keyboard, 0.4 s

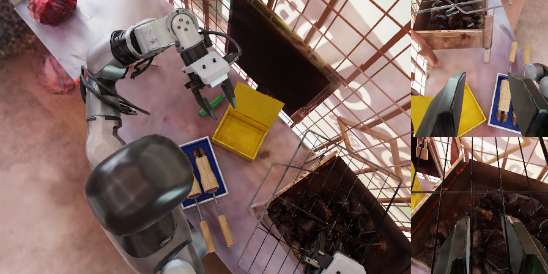R 242 613 -51, 42 48 77, 87 1 -49, 27. L 33 553 199, 45 52 -72, -85 2 -52, 39. Camera 867, 0 97 25, 100 0 0

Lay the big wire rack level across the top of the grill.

R> d32 f9 s29 k3 e15 j2 x27 L> s1 x1
